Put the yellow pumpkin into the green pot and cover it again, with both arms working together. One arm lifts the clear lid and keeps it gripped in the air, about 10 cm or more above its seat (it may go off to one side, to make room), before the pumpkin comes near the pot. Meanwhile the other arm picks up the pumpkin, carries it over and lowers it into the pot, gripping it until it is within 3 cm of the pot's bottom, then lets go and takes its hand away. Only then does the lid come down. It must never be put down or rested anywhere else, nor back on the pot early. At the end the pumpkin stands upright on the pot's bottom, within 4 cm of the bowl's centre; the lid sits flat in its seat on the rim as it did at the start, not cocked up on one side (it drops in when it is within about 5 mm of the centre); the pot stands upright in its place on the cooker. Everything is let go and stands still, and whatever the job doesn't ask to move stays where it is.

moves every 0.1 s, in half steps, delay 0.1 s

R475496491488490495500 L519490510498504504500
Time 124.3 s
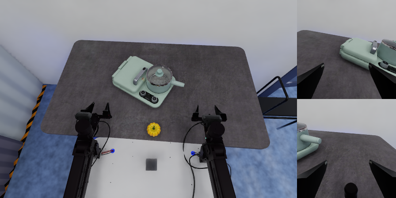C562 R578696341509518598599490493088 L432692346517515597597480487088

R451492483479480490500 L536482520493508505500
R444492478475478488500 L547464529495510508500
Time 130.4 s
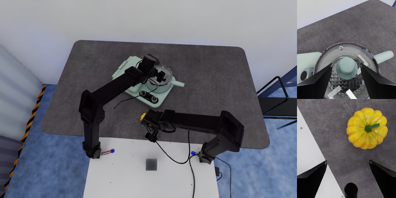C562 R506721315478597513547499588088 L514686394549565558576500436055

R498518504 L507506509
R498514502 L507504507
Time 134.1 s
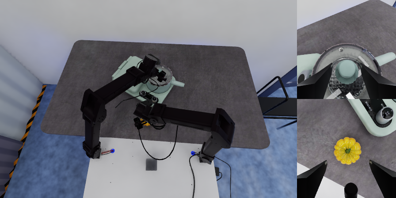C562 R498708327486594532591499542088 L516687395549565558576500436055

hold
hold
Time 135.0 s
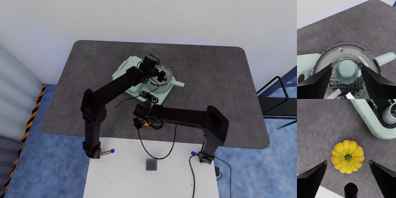C562 R496717330488594533591498541088 L516687395549565558576500436055

R494516503
R494516503
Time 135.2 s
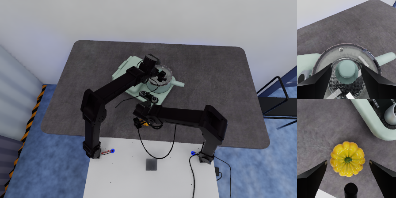C562 R496718330487594533591498541088 L516687395549565558576500436055

R496520504
R498518504
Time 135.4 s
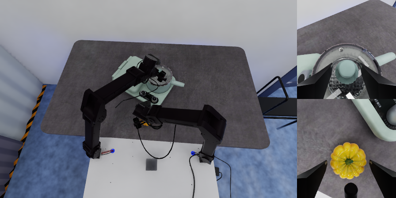C562 R496720331487594533591498541088 L516687395549565558576500436055

R496516504
R496518504
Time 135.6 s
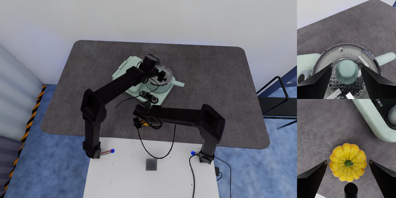C562 R496721332487593533591498541088 L516687395549565558576500436055

R496514502
R498508500
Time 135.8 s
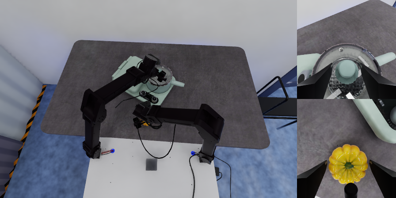C562 R496722332487593533591498541088 L516687395549565558576500436055

R498502498
R498502496
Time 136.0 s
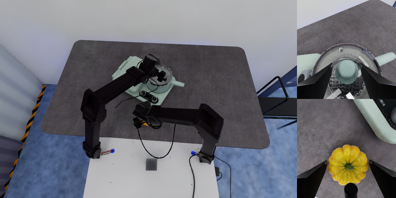C562 R495723332487593533591498541088 L516687395549565558576500436055

R498504496
R498504496
hold
